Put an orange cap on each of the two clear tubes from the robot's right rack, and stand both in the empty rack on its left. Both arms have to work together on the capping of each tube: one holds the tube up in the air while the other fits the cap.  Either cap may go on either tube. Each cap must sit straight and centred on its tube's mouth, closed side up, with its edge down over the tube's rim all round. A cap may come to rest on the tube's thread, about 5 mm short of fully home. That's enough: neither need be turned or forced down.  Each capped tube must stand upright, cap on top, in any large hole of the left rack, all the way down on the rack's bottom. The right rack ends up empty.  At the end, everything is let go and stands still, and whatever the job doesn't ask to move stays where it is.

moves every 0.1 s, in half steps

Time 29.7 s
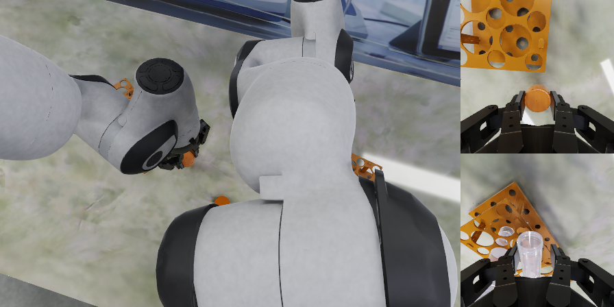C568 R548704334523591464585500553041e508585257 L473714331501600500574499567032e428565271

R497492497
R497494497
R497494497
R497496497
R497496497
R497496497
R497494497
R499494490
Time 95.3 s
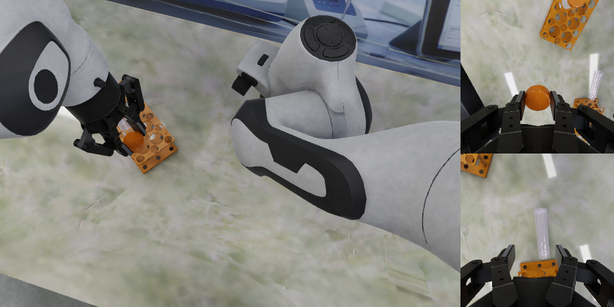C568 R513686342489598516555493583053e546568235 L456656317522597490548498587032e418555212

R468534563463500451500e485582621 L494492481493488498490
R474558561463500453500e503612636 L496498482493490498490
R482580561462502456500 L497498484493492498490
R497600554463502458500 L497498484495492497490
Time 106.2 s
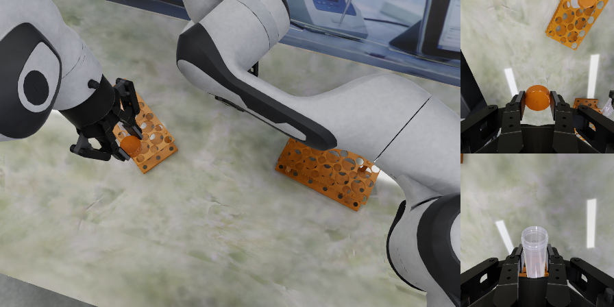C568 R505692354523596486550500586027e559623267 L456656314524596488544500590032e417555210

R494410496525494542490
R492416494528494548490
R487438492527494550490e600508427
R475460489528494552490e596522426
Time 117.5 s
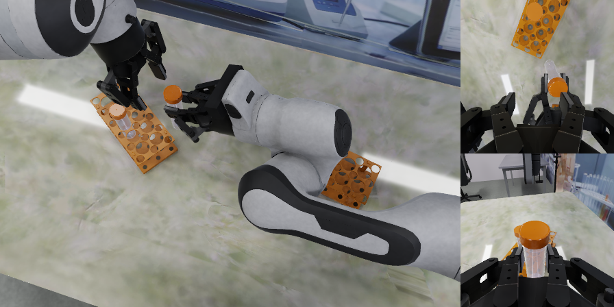C568 R468677344418542538544505589027e591630240 L462655338519598490545500589058e422553234

R437514476475502506490 L412496426507502515500
R448512482478504503490 L424494437508502512500
R448512482478504503490 L422494435508502512500
R448514483476506504490 L419496432508502512500
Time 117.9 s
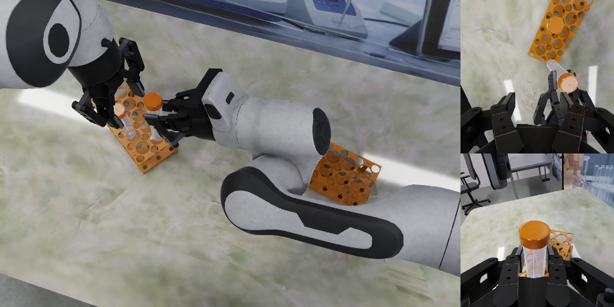C568 R459678340416542533543515589027e588630245 L454655331515599491545501589058e420553225

R444514483474506504490 L412498426509502514500
R456512487480506502490 L425498438508502512500
R468516494484506501490 L424496435510502511500
R482520502487506500490 L421496433510502511500
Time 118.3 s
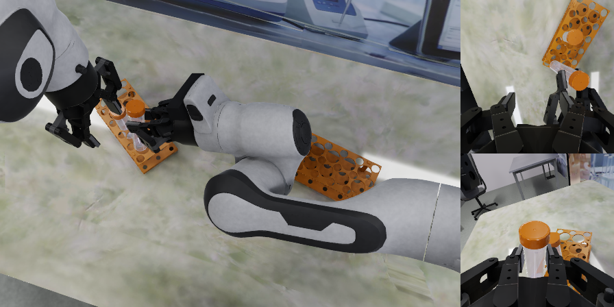C568 R450679337414542528541525587027e584629249 L445656323510599493545501589058e419555215

R488524508489506499490 L415498429511502513500
R493520511491506499490 L427498438508500512500
R496518514494506500490 L432496440508500512500
R499516515496506499490 L438496447508502510500
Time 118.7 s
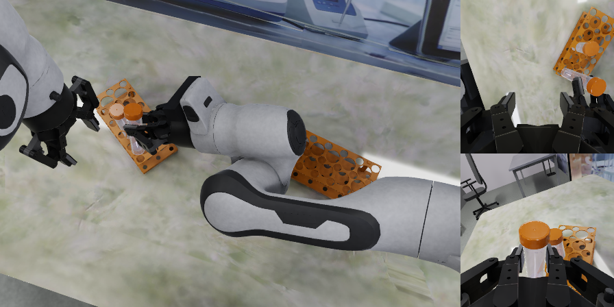C568 R449682336414543527542529586027e583629250 L435657315506600497545500589058e418558203

R501514515496506499490 L444496451506502511500
R501512515496506501490 L448496456505502509500
R501510515496506501490 L453496461503502508500
R500510513 L459494465503502508500
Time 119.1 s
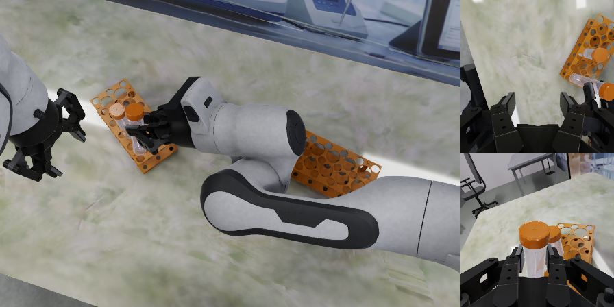C568 R449683337414544527542529586027e583629251 L430657310504600499546499589058e418561196

R500508513 L462494468503500508500
R498508513 L467494471503500508500
R497506511 L468494473502500506500
R497506511 L468496473500502506500
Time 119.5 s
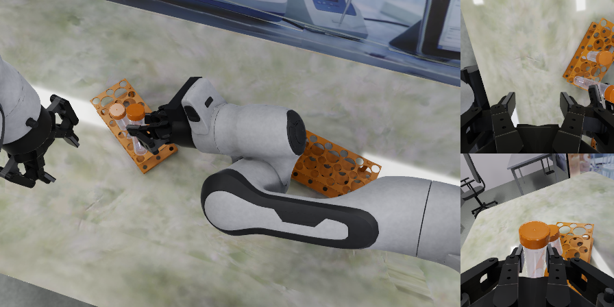C568 R450684337415544527542529586027e582630251 L428657308503600500545499589058e419562193

R497506511 L468496473500502506500
R497506511e490494509 L472496478500502506500
R497504511e490494509 L475494481
R497504511 L478494484
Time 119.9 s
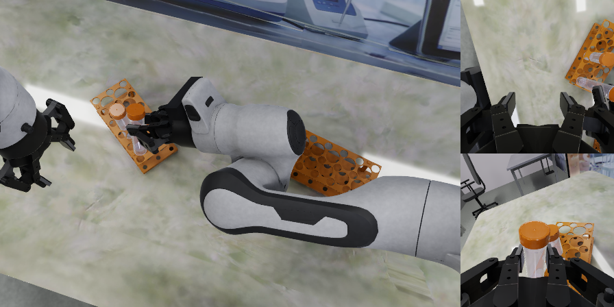C568 R449684337414544527543531585027e582630251 L427657307502600500546499589058e419563191

R497504509 L480494485
R499504509 L480494485
R499504511 L480494485
R501504510 L480494485
R501504510 L480494485
R501504510 L480494485
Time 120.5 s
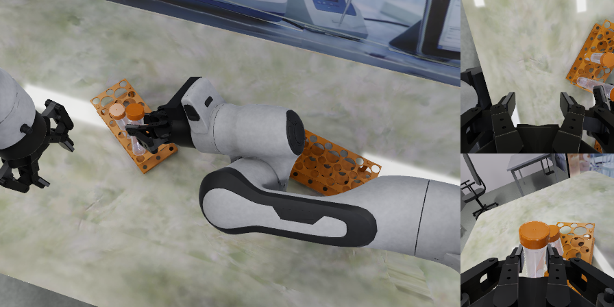C568 R449684337414544527543531585027e582630251 L426657306501600500546500589058e419563190

R501504510 L484494489
R501504510 L489496493
R501504508 L494498496
R500504506
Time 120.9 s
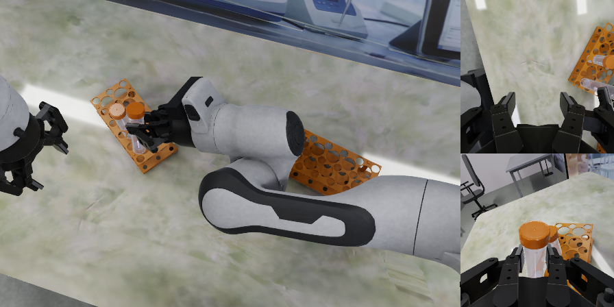C568 R449684338414543528543531585027e582630252 L424656305500600500546500589058e419565188

R501502504
hold
hold
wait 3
R502506499
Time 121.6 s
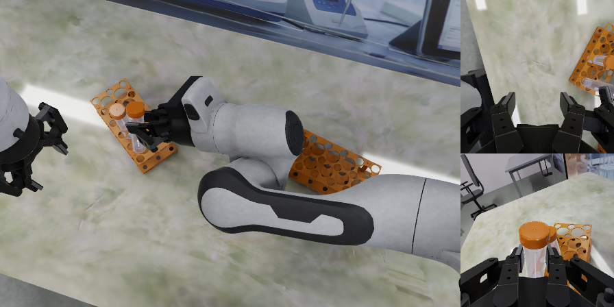C568 R449685339414543529544531585027e581630252 L424656305500600500546500589058e419565188

R504512499
R502512499
R501514502
R499512504
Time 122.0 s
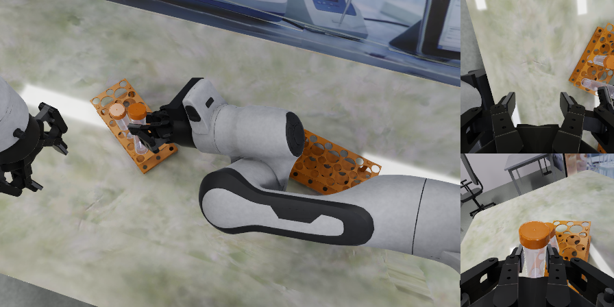C568 R450686339415544528544530585027e581629252 L424656305500600500546500589058e419565188

R500510506
R499510509
R499508509
R499508509
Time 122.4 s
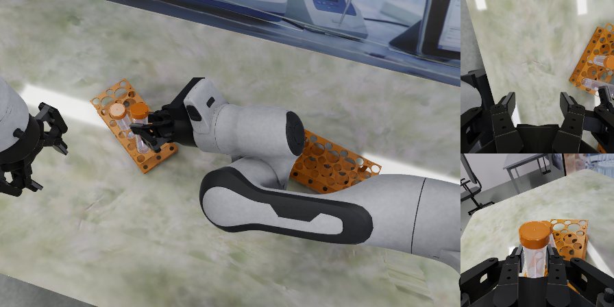C568 R450688340415545529545530585027e581630252 L424656305500600500546500589058e419565188

R496508508
R496508508
R495508504501498502490
R494510500e499516503
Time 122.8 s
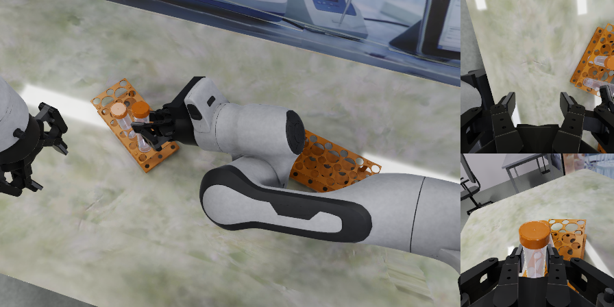C568 R451688341416545529545529585027e581630253 L424656305500600500546500589058e419565188

R492514494504494501490
R491516490507494502490
R491512492507494502490
R490510489509494501490e501516502
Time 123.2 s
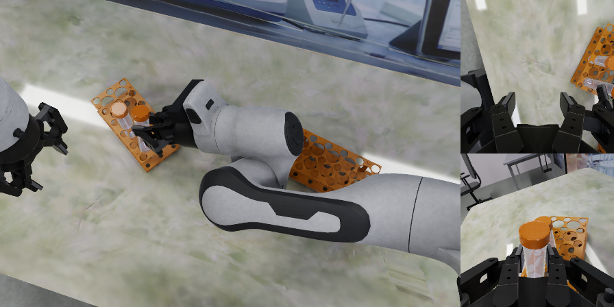C568 R450690340416546528543525587027e580630253 L424656305500600500546500589058e419565188

R487508487513492500490e501516502
R487508485513492502490
R488508483515492499490
R487508481517490501490e502516499
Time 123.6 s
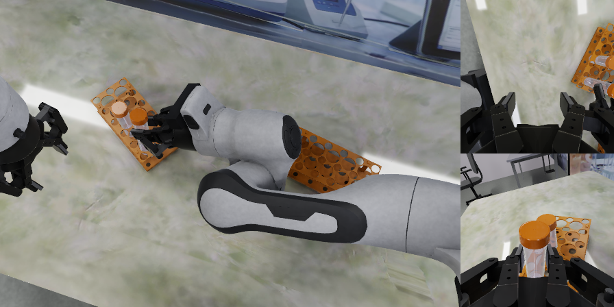C568 R450692339416546528540519590027e580630254 L424656305500600500546500589058e419565188

R489506480516490499490
R489508478516490499490
R489510478516490499490
R489510478516490499490
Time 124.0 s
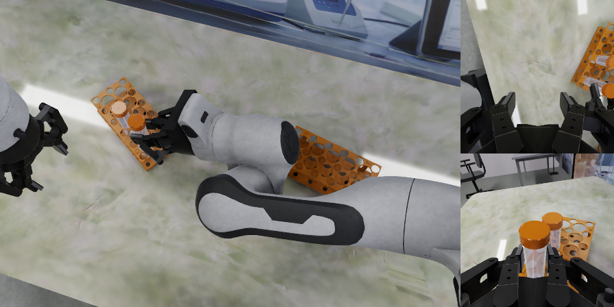C568 R449694337415545528536510593027e579631254 L424657305500600500546500589058e419565188

R491510480516490499490
R491512480516492499490
R490510482515492499490
R491512484511494501490
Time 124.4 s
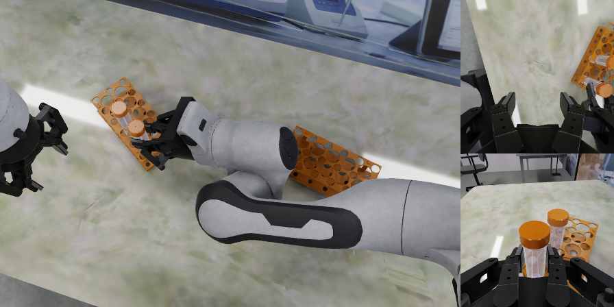C568 R449696336416546529533503594027e579631254 L424657305500600500546500589058e419565188

R489514487509494501490
R490512489507496502490
R491514490505496503490
R491516492
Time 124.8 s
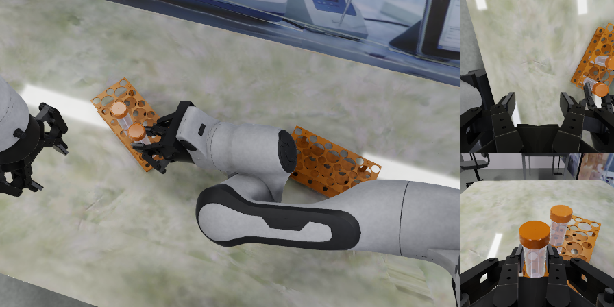C568 R449698335416546528531499595027e579631254 L424657305500600500546500589058e419565188

R489514493
R490512495502500506490
R489508497502500506490
R489504497503500508490
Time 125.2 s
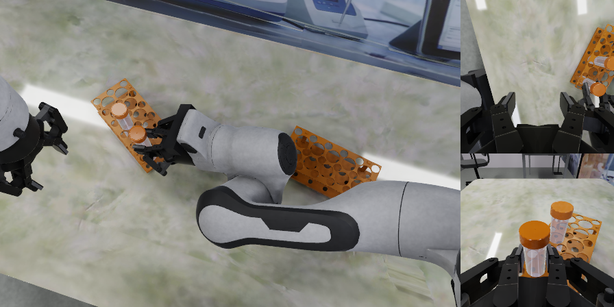C568 R449699335416546528532499595027e579632255 L424656305500600500546500589058e419565188

R489504497500498506490
R489504497500498506490
R489504497500498506490
R489504497500498506490
R489504497500498506490
R489504497500498506490
R491504497
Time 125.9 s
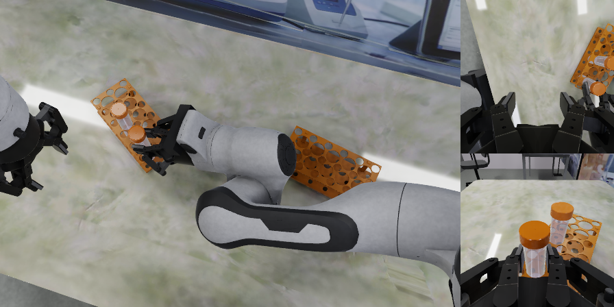C568 R448699335416545529531498595027e579633255 L424656305500600500546500589058e419565188

R492504496
R496504495
R498504494
R500504494
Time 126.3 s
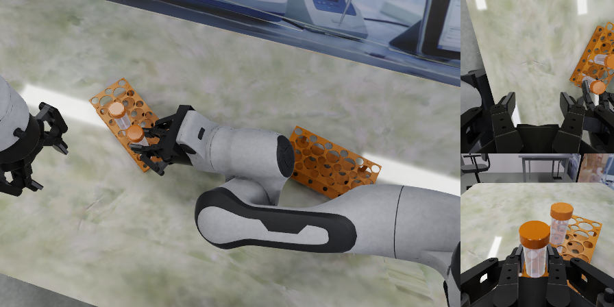C568 R447699335415543529532499595027e579636255 L424656305500600500546500589058e419565188

R502504493
R502504493
R502504493
R502504493
R502502493499498498537
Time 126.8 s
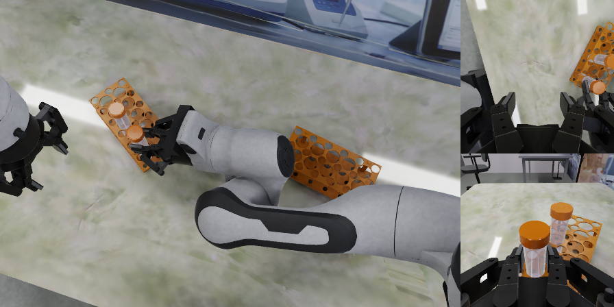C568 R447699335415543529532499595027e579636254 L424656305500600500546500589058e419565188

R502500493499498498537
R502498493499498498537
R503492497500500500529
R504486499500500500520
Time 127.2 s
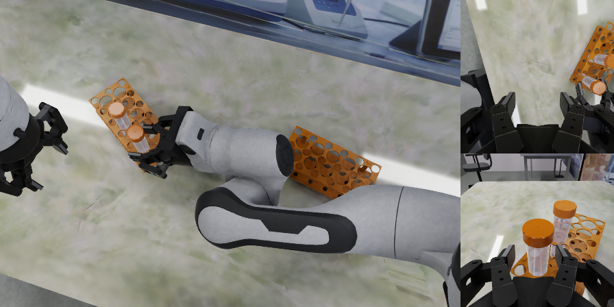C568 R447700334415544527530500595058e579636254 L424656305500600500546500589058e419565188

R506482498500502500511
R519458494
R532434489
R551408481
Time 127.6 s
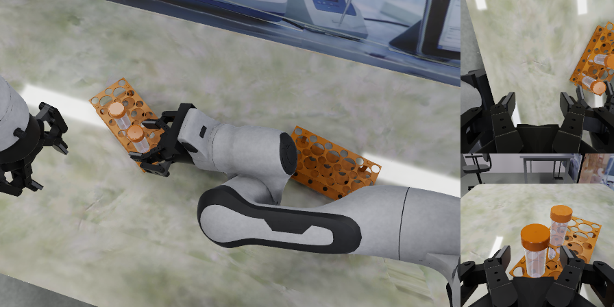C568 R449696335414543528531499595064e581636252 L424656305500600500546500589058e419565188

R565392472
R586392461
R603398449
R590428447494500496500
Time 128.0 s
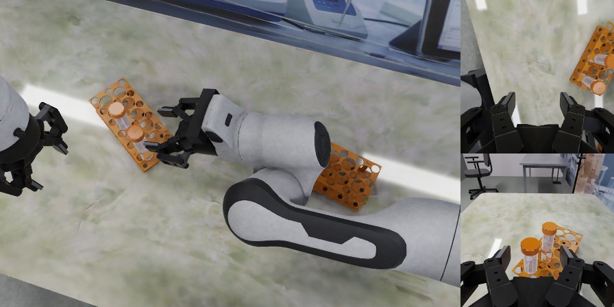C568 R459682334414542529531498595064e590633242 L424656305500600500546500589058e419565188

R568458450494500496500
R541482457
R518492465
R508494472
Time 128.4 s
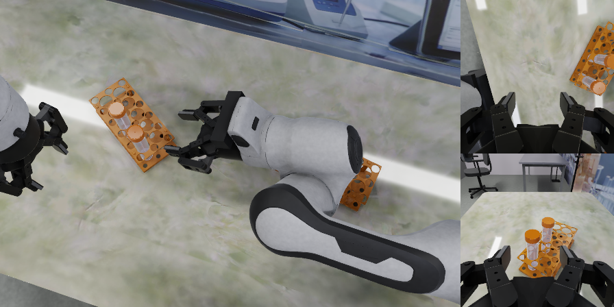C568 R470677330415543530532498595064e597631231 L424656305500600500546500589058e419565188

R507490477
R512490479e505466484
R510490480e503464484
R510492480
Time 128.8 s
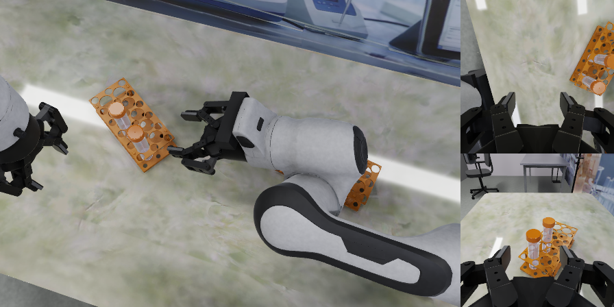C568 R471677329414542529531498595064e598631228 L424656305500600500546500589058e419565188

R510496480
R506498481
R504498482
R501498483
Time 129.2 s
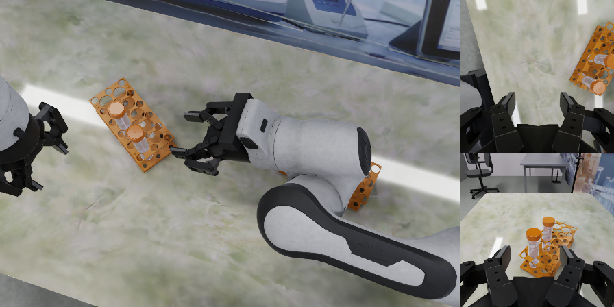C568 R472676328414542529531498595064e598631227 L424656305500600500546500589058e419565188

R499498484
R499498484
R499498484
R499498485
R502498487
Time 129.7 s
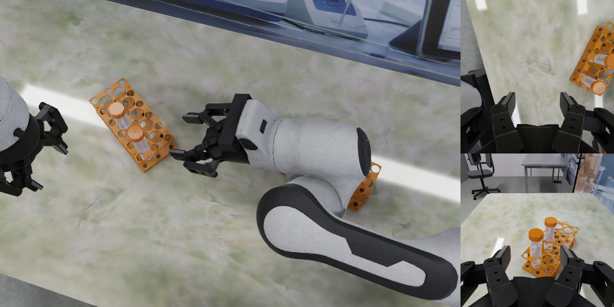C568 R472676327414542528531499595064e598630227 L424656305500600500546500589058e419565188

R503500491
R504500494
R503500497
hold
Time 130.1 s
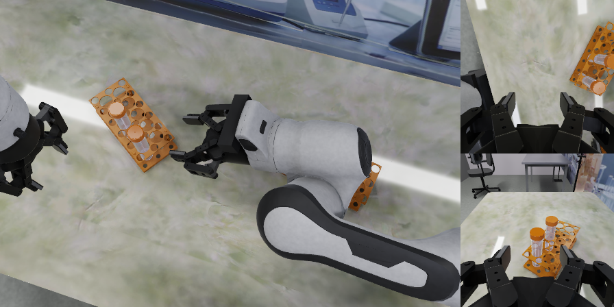C568 R472676326414543528531499595064e598629227 L424656305500600500546500589058e419565188

hold
hold
hold
hold
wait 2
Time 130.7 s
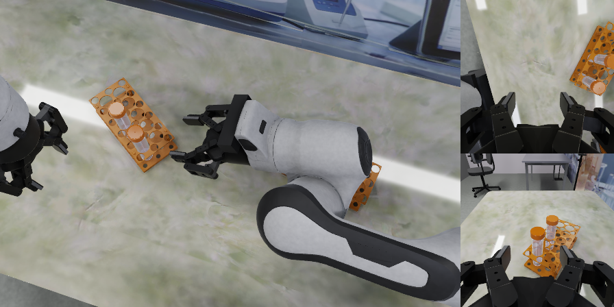C568 R472676326415544527530499595064e598628227 L424656305500600500546500589058e419565188

hold
hold
hold
hold
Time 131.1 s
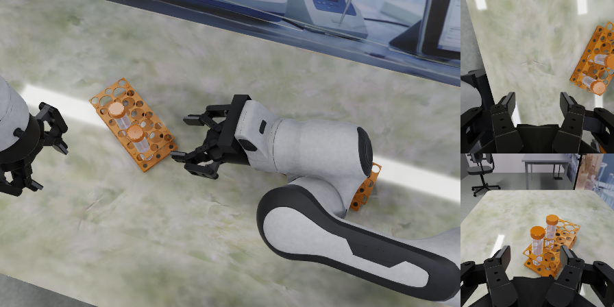C568 R472676326415545528530499595064e598627227 L424656305500600500546500589058e419565188

hold
hold
hold
hold
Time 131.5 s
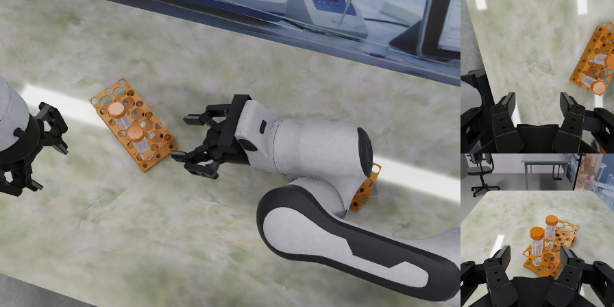C568 R472676326415544528531499595064e598627227 L424656305500600500546500589058e419565188

hold
hold
hold
hold
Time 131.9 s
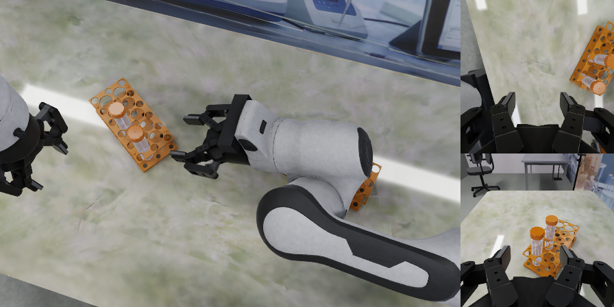C568 R472676326415544528531499595064e598627227 L424656305500600500546500589058e419565188

hold
hold
hold
hold
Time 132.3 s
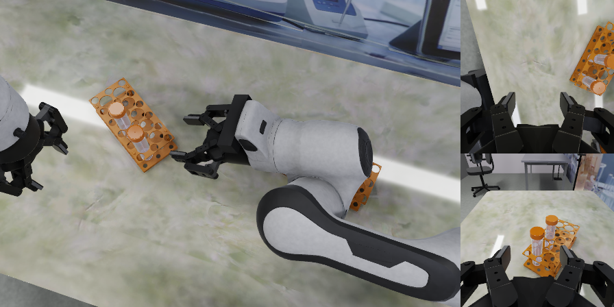C568 R472676326415544528531499595064e598627227 L424656305500600500546500589058e419565188

done
